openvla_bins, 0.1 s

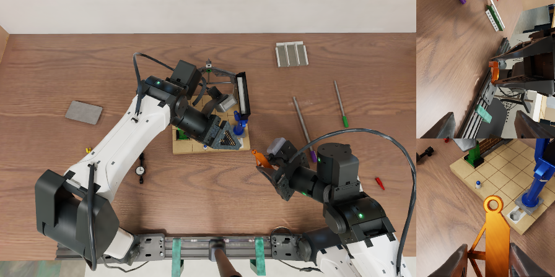R 142 65 624, -63 -25 74, 64 -70 31, 31. L 55 12 603, 79 45 41, 40 13 -91, 47. Camera 784, 0 -33 -94

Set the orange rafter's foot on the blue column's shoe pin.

128 128 128 128 128 128 0 130 127 129 128 131 130 127
